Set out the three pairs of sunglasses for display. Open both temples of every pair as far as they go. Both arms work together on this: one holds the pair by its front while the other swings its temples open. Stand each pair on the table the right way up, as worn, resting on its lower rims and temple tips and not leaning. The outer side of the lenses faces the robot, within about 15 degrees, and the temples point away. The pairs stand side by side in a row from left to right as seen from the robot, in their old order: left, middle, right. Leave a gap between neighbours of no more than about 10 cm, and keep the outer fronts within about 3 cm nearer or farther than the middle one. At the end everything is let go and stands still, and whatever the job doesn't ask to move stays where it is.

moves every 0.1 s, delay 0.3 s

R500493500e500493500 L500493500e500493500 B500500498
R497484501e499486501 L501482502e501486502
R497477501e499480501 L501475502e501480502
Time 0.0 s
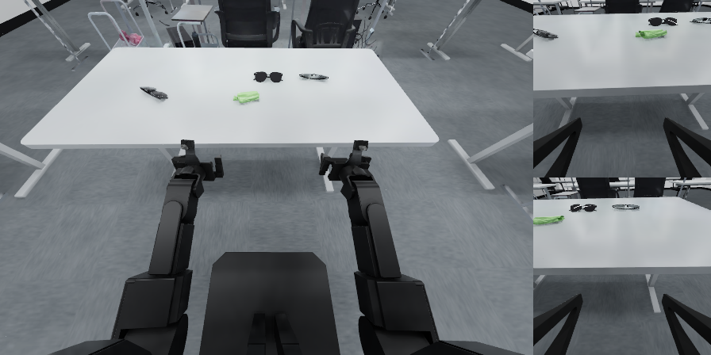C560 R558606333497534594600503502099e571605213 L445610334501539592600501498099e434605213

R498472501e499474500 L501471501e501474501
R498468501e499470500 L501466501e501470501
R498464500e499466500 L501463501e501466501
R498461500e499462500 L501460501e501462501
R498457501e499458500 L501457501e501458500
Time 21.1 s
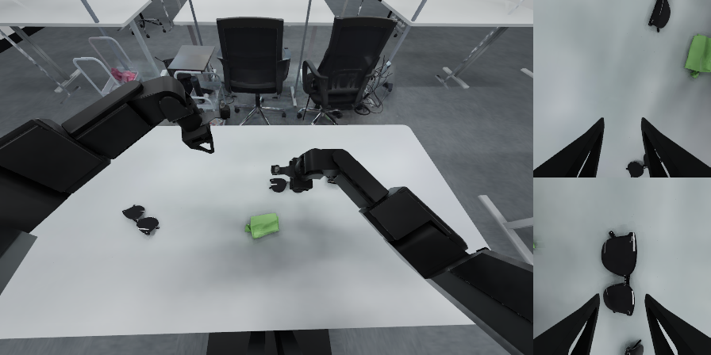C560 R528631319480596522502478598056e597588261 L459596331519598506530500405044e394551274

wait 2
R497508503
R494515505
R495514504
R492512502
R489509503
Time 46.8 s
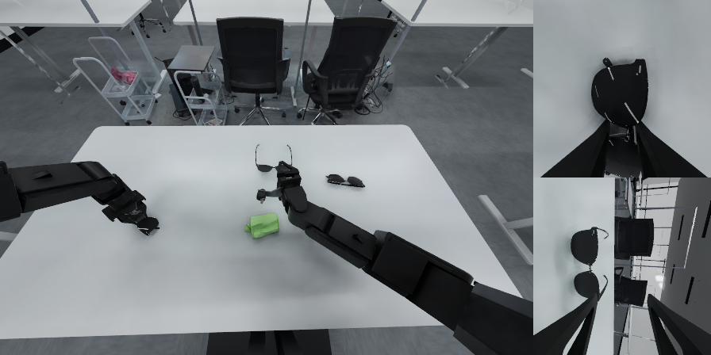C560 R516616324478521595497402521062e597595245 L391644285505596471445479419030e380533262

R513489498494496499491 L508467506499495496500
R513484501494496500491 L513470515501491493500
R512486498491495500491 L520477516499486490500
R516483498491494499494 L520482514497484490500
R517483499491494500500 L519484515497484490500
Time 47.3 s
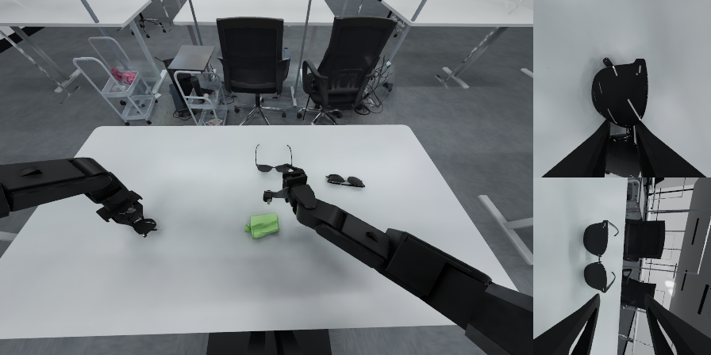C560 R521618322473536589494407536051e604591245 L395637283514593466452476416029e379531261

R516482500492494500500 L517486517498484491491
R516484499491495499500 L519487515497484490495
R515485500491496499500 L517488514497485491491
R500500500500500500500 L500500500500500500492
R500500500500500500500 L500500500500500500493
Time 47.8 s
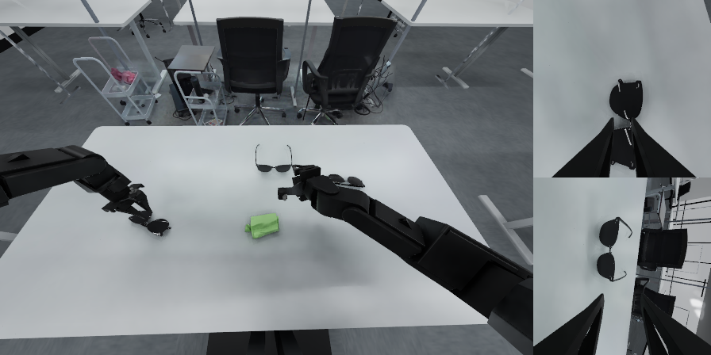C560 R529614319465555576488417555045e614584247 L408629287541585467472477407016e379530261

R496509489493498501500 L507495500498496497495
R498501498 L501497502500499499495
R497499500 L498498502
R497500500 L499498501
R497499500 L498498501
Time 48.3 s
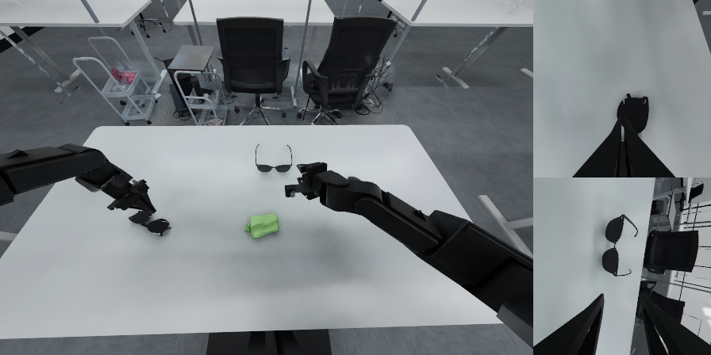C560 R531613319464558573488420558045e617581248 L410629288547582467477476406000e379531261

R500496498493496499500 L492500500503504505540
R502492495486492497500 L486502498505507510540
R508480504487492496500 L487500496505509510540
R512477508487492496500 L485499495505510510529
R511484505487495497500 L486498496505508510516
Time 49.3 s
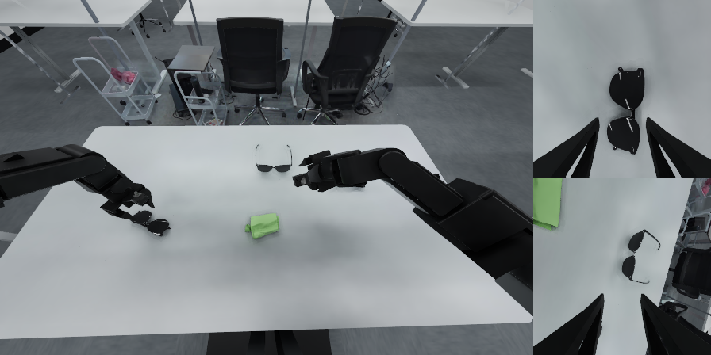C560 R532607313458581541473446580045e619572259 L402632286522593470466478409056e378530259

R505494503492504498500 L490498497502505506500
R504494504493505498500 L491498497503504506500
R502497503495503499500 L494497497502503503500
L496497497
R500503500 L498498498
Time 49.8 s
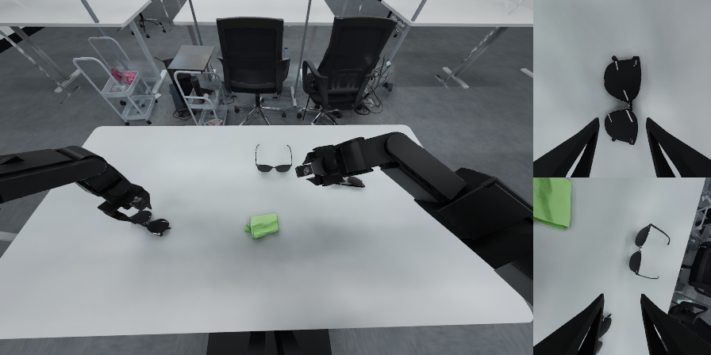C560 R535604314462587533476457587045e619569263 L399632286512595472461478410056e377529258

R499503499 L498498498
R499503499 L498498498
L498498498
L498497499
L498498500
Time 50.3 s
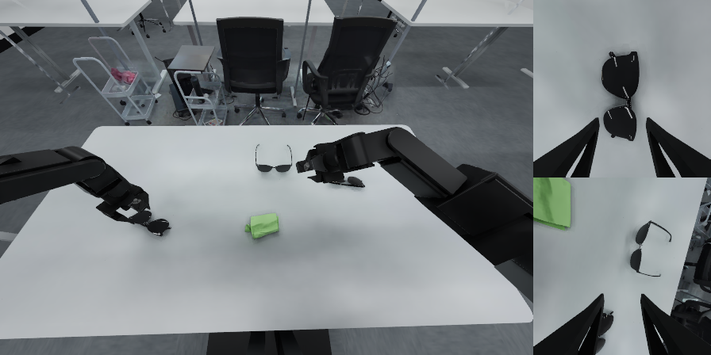C560 R536604314463588531477460589045e619568264 L398632285510596473460479411056e377529257

L499498501
hold
hold
L502507497
L504514495
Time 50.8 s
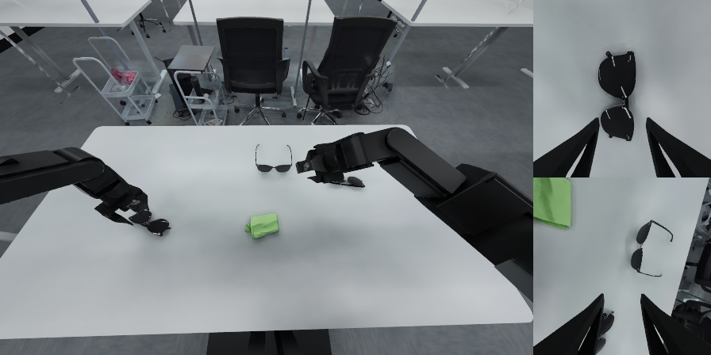C560 R536604314464588531477460589045e619568264 L398632285510596472460478411056e377529257

L506516494
L506516492
L506510497
L503509497
L502509497
L502511495
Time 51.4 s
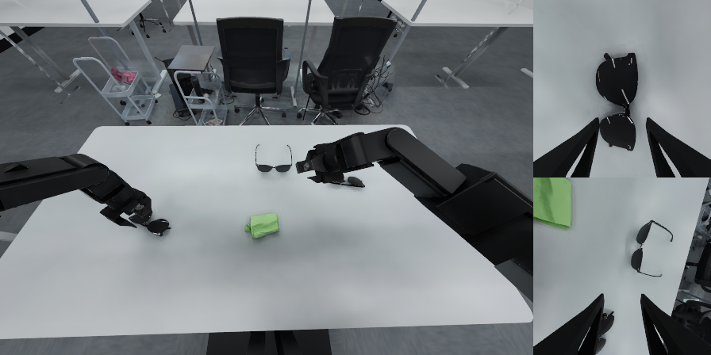C560 R536604314464588531477460589045e619568264 L399636283509596473459479411056e377531257

L503511496
L503511496
L503510496
L503507497
L502505498
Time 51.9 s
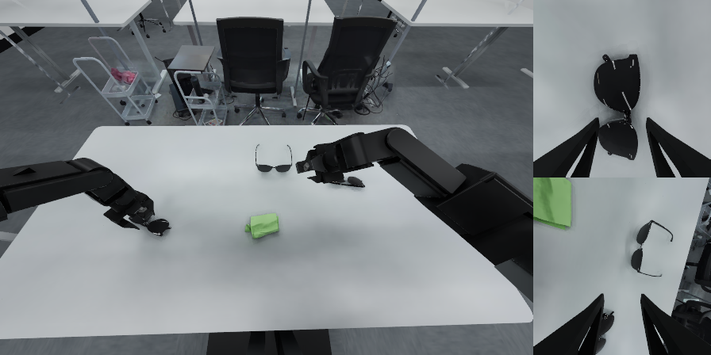C560 R536604314464588530477460589045e619568264 L399639283509596474459480411056e378532258

L502504499
L502503499
L503503498
L503503498
L501503499
hold
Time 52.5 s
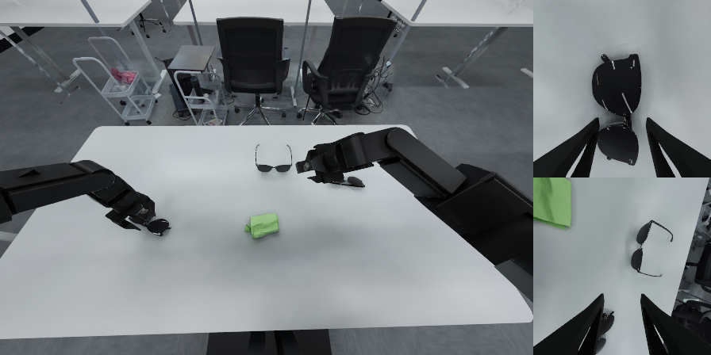C560 R536604314464588530477460589045e619568264 L399641282509596473459479411056e378533258

hold
hold
hold
L501502498499500500495
L501505496499500500495
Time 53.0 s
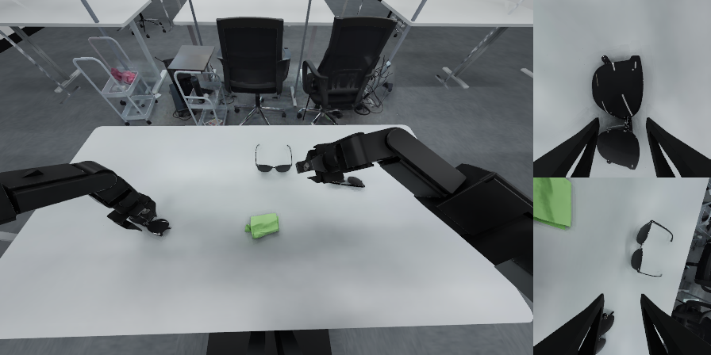C560 R536604314464588530477460589045e619568264 L399642282509596473459479411056e378534259

L502505497500500500491
L500502498500500500491
L499499500500500500491
L500501501500501500491
L500504500500501500491
L500503500501500500491
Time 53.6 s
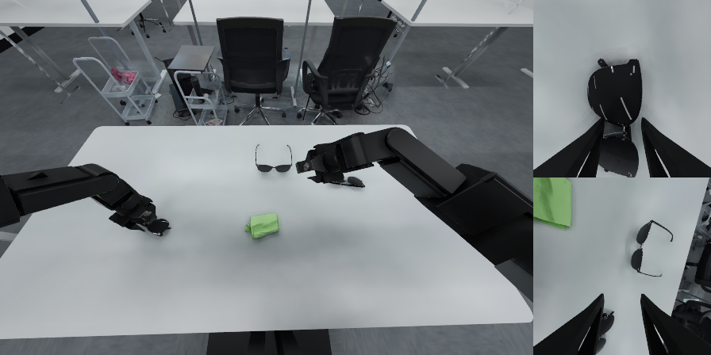C560 R536604314464588530477460589045e619568264 L400643281509596472459478411043e379535259

L499501499500500501491
L498500498500500501491
L498501499500500501495
L499500498500500500495
L499501498500500500495
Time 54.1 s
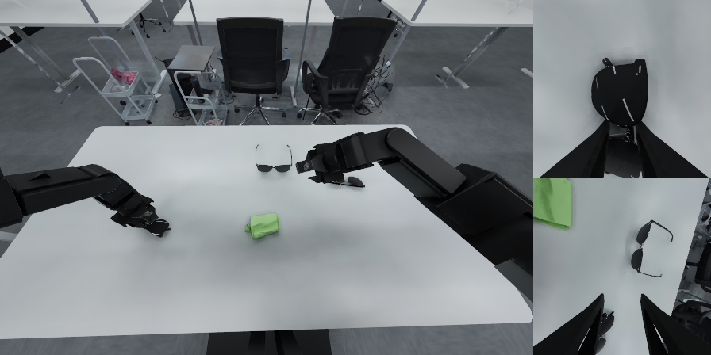C560 R536604314464588530477460589045e619568264 L400644281510596472459479411030e379536259

L499501498500500500505
L499500498
L499500498
L499501498
L498500498
L499500498
L498500498
L499500498
L498500498
L499501498
L498501498
L499500498
R498499499497502500500 L502486499499498499500
R497498499493503499500 L506471500498495496500
R496498501494502499500 L506467506500495496500
R493497502493503499500 L512471515501491493500
R491498498490504499500 L521477520501486490500
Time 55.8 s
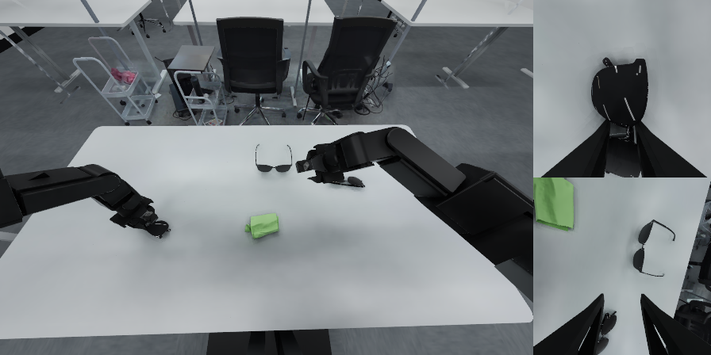C560 R536604313465590526479465591045e619567266 L402642278512594468462474411029e379535259

R491498500491503498500 L520482519500485490500
R491498499491503499500e495484519 L516484518499485490500
R492498499490504499500e497480520 L515486516497484490500
R496498499491503497500 L516486516498484491500
R497499501491504497500 L517489514498484491500
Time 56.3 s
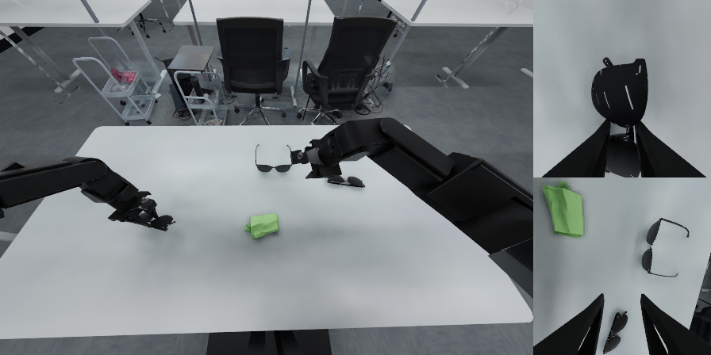C560 R532603313467593514485481597045e616564272 L412632281536588469479475405029e377532256

R495500498490504498500e496481516 L519490510497485490500
R491498499491504499500e495477520 L517490510496485490500
R495496500492503497500 L518489512496485490500
R495498499492504497500 L518490512497485491500
R492499498492504498500 L518490510497485490500
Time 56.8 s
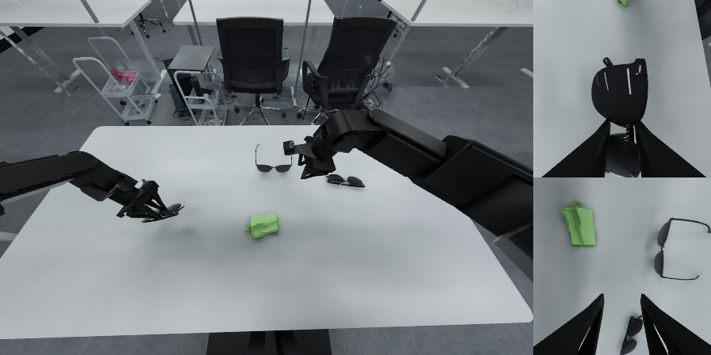C560 R530602311470595500492497600045e615558279 L422627286558578476500470404029e377533255

R488498497492504499500e492481516 L518491507496485490500
R489496499494505498500e493475518 L517492507496485491500
R494495501496505496500 L518492505496486490500
R490496497494506498500 L520492503495486490500
R486498493496505498500e491487511 L520492502495486490500
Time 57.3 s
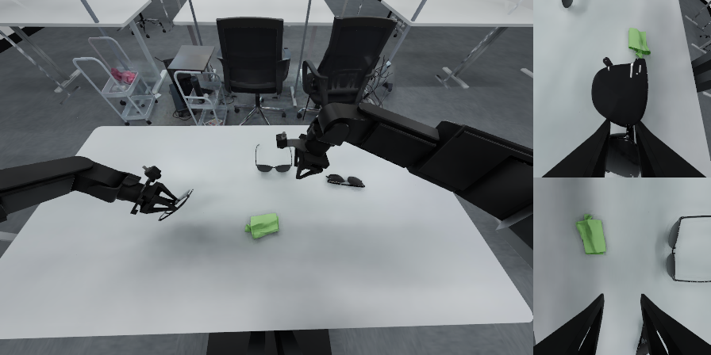C560 R527600311472595488501513599045e612551285 L433621292577563491521462410029e377535255

R485497494500505499500e492481513 L522491501496487489500
R490493495503504497500 L522490502496486488500
R487492493503504498500 L522491502496486489500
R485495491503503499500 L523491501496487489500
R484496491504502499500e490485511 L525490501495487488500e500511492
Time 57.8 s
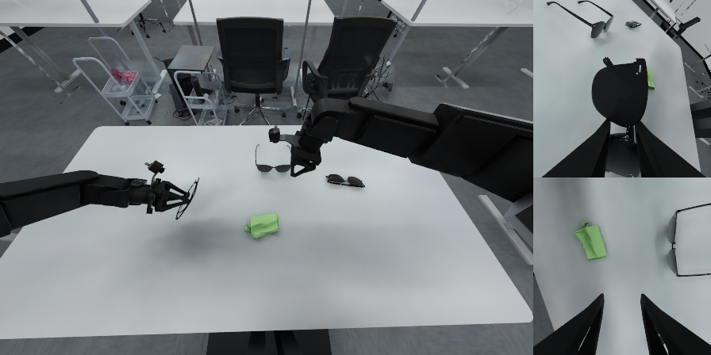C560 R523598312475596488517516597045e608543291 L443619297588546514539448424029e377538253

R486497491505503499500e490481512 L525491502495487487500e501513492
R490494494506501497500 L526490504497486487500
R487494493506501499500 L529489507498486487500
R487498491505502499500 L531488506497487486500
R487500491503500499500e487491509 L530490505497487487500
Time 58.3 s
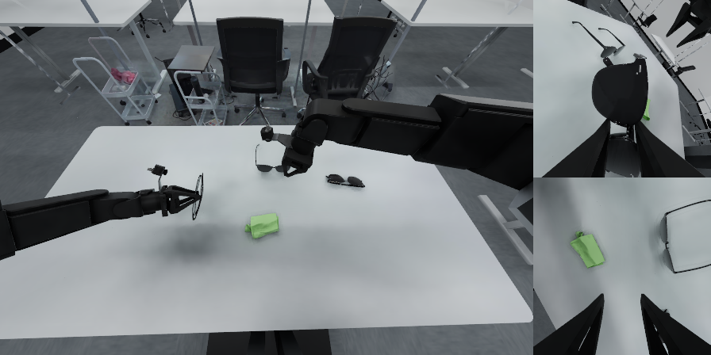C560 R519596311478598498527508596045e605538295 L451618300587533536548435442029e377543250

R487503493502499500500e486488511 L529490506497487487500
R489503497502499499500 L528489506497486486500
R489502498502500500500 L528490506497486487500
R489505497502500500500 L529491506497486487500
R489505497502500500500e487496507 L529491506497486486500
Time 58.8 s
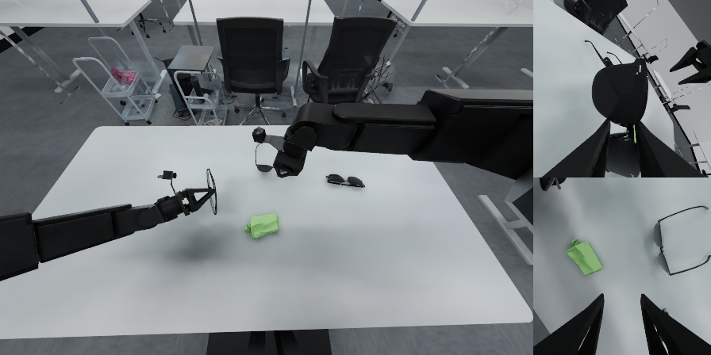C560 R515597310480598504531503595045e601536298 L461617303580520556548423459029e380551250

R490506496e487495507 L529491507497486486500
R493505497 L527492507497486487500
R492502501 L526492507497486486500e518530494
R493505501 L526492507498486486500e521531493
R493506499 L526493508497485486500
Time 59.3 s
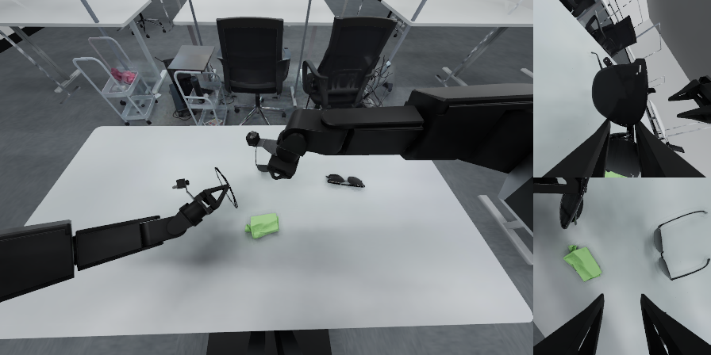C560 R511599310481598507532500595045e596535300 L472618307564511576541412478029e386563250

R493506498 L526492509497485487500
R494506499e491497504 L525490510498485487500
R494506499e491497504 L525492508497485487500
R496504499 L522494508497486488500
R495500502 L518494508498488489500
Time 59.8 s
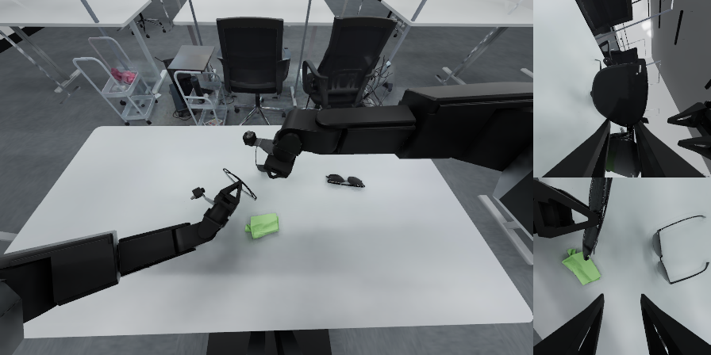C560 R508601311480598507533500595045e594535301 L484618311540505592524403495029e399579248

R496501500 L513495508499490492500
R496500499 L506497506499494496500
R496500499 L503499506499495497500e510508494
R496501499 L502498506500494497500e511509494
R496501499 L506497506499493496500
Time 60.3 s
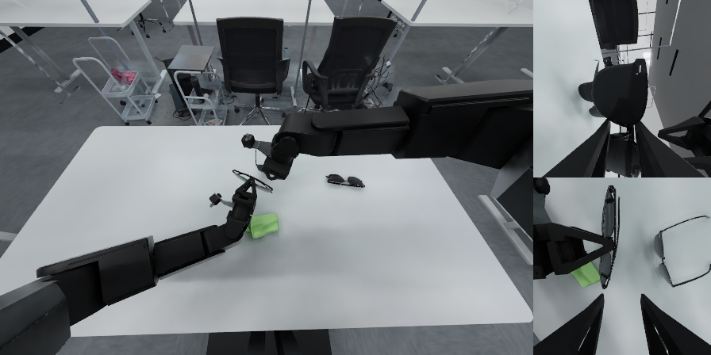C560 R508603311481598507532500595045e593535302 L493617312524504597509400502029e410589247

R498501498 L508496505499494496500
L505496507500494495500
L504498506500494496500
L501499504500496498500
L499497504
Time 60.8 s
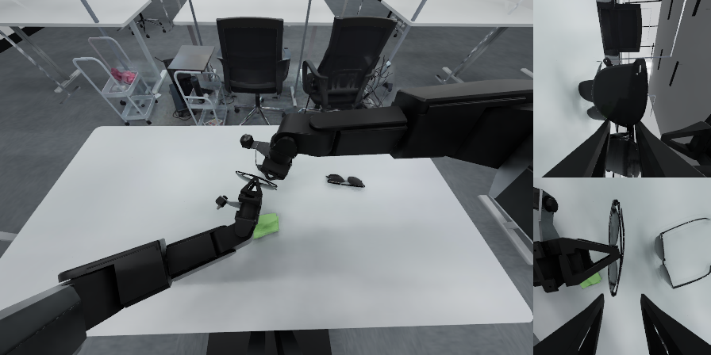C560 R507603311480598507532500595045e592535302 L496618314515506599502400506029e416593245

L497497504
L497497504
L497497504
L498497503
L498497502
L499498502
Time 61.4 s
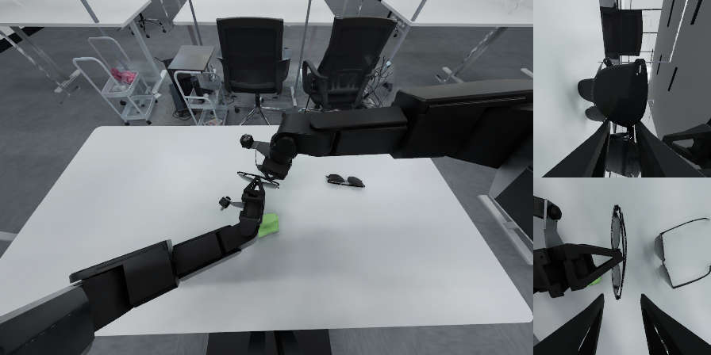C560 R507603311480598507532500595045e592535302 L496618314512506599501400506029e418595245

L499498502
L499498502
L499498501
hold
R496504499500500500460
R493509499500500500460
R492513498499500499469
R494514498499501499489
R497509500
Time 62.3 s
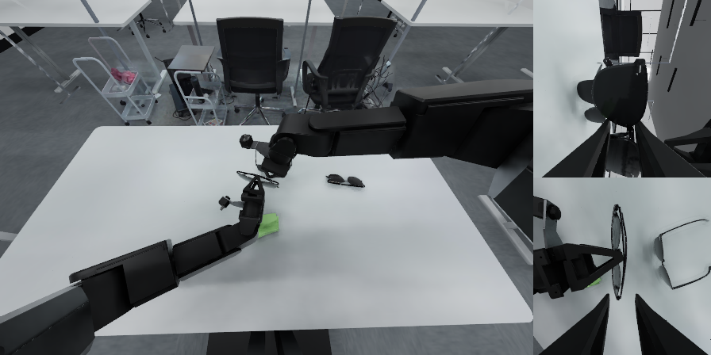C560 R506603311480598508532499595022e591535303 L496618315511506599500400506029e418594245

R498508500
R498507501
R496508500
R497507499
R498508500
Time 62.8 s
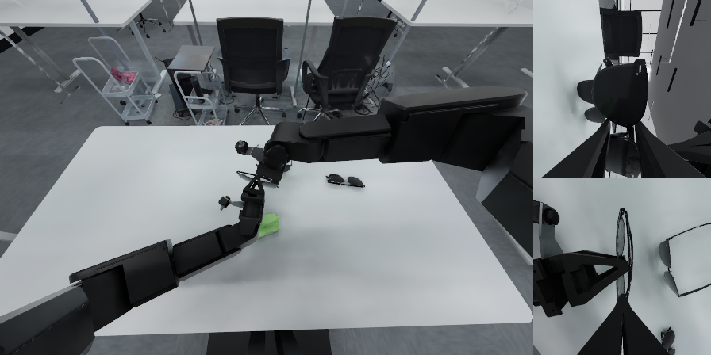C560 R503608310481598507532499595000e587538303 L496618315511506599500400506029e418594245

R500508501
R501506501
R501503500
hold
hold
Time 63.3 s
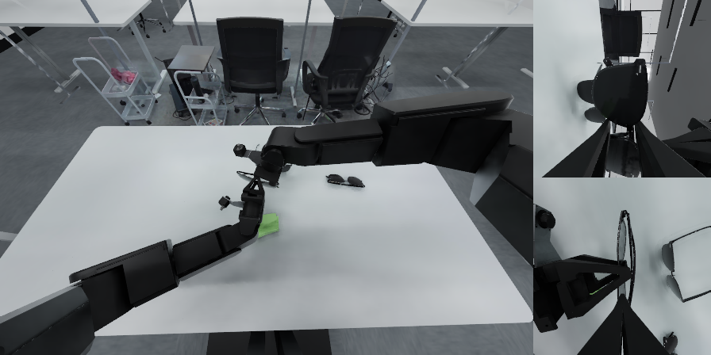C560 R502611310481598507532499595000e586540303 L496618315511506599500400506029e418594245

R501503501
R502506502
R502508502
R502510501
R501511500
R500513499
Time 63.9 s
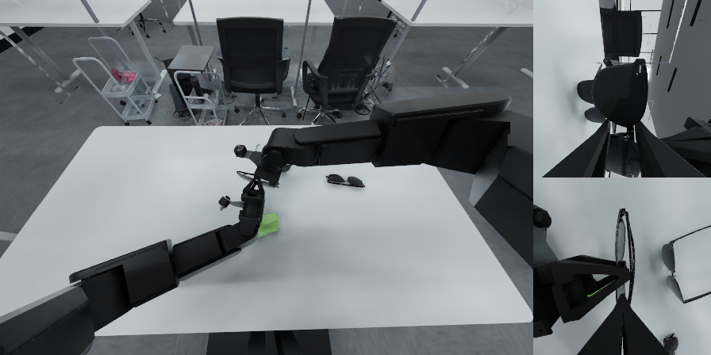C560 R502612310481598507532499595000e585541303 L496618315511506599500400506029e418594245

R500513501
R500512502
R502510507
R503507511
R501504524
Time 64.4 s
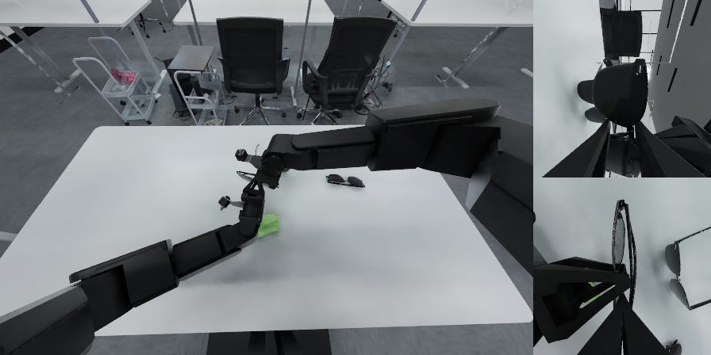C560 R502618311481598507532499595000e584543303 L496618315511506599501400506029e418594245

R498501534
R494498542
R491494546502503500500e485496505
R482493542502503501500e478499505
R473494535501503501500
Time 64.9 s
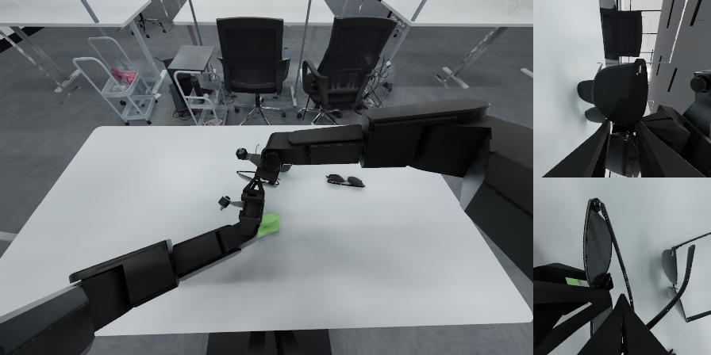C560 R501622319482598505530501596000e580543304 L496618315511506599501400506029e418594245

R480495521
R479494520
R478493524
R479492527501503501500
R480490521501502502500
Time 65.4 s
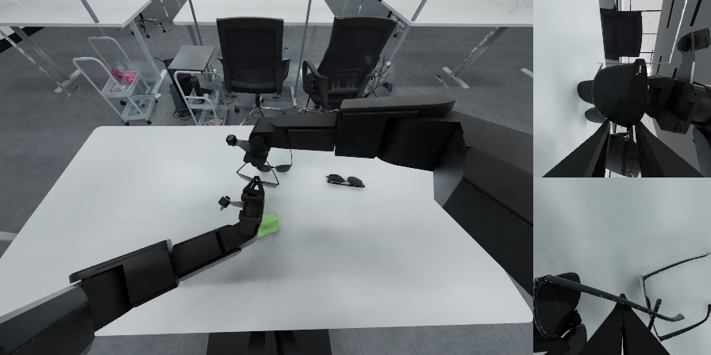C560 R492622330482598506530500595000e569543306 L496618315511506599501400506029e418594245

R492493514501503501500
R498493511501503501500
R506492494 L502500498
R513492480 L502500499
R514493472e532509495 L502500499
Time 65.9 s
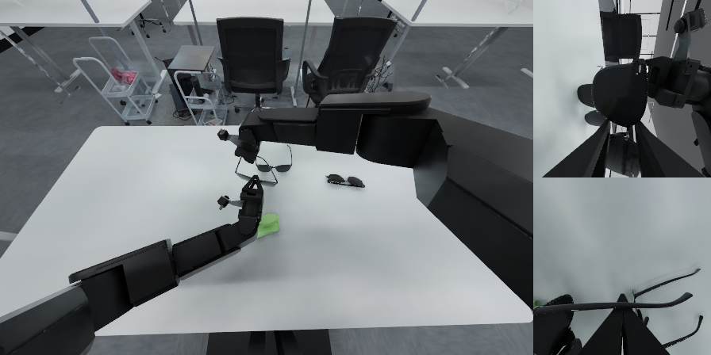C560 R486622336483598506531500595000e561543307 L495618316510506599501400506029e418594244

R524496476e537510493
R528498477498501503500
R528496482
R531494495
R533495501
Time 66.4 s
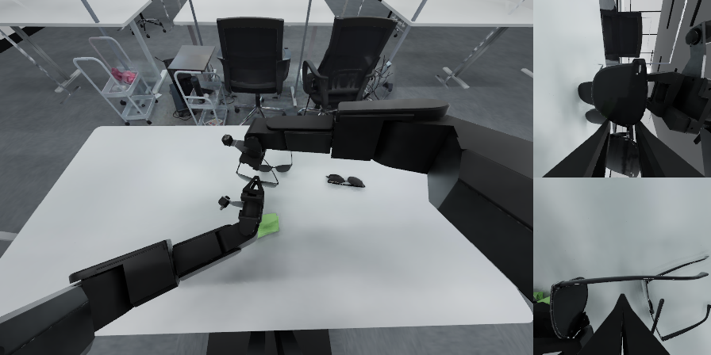C560 R493621326482598507531499595000e572545305 L496618315511506599501400506029e418594245

R529496505
R531496511
R531494514
R532494514
R529493513e524496492
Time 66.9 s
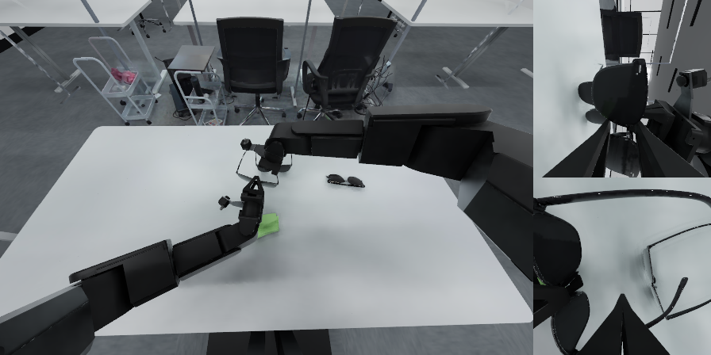C560 R506621325481598506531500595000e585544302 L496618315511506599501400506029e418594245

R515494507e514500494
R506494505
R497493500
R490490499
R490469493
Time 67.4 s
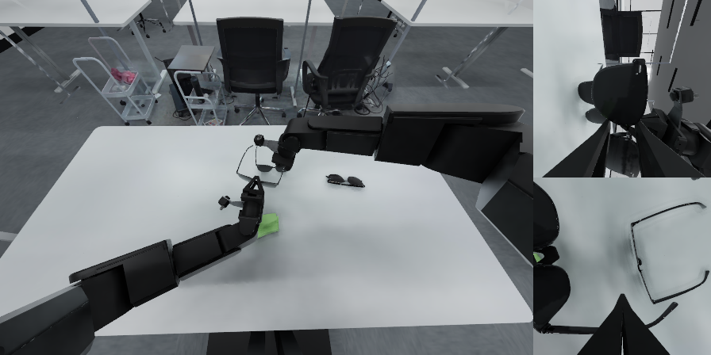C560 R514620328481598507531499595000e592543300 L496618315511506599501400506029e418594245

R491449487
R490435485501498504500
R495433489502499503500
R501458495
R500481498502499503500
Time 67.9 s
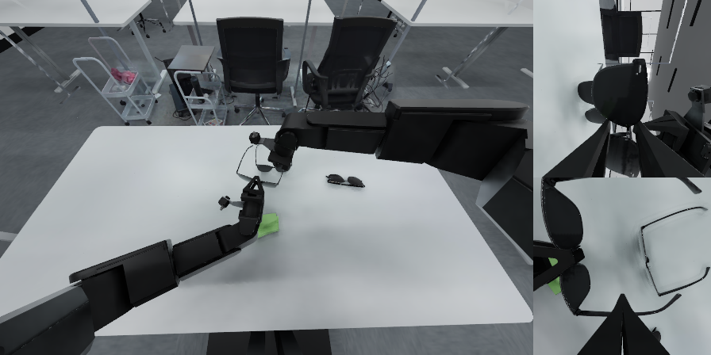C560 R511610323483598505532501595000e592541301 L496618315511506599501400506029e418594245

R503494501
R505497502
R504497501
R504497501
R503497501
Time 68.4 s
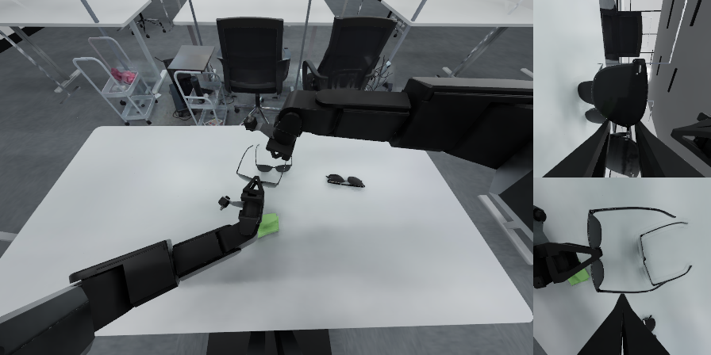C560 R510597321481598507531499595000e594534302 L496618315511506599501400506029e418594245

R501497501
hold
hold
hold
hold
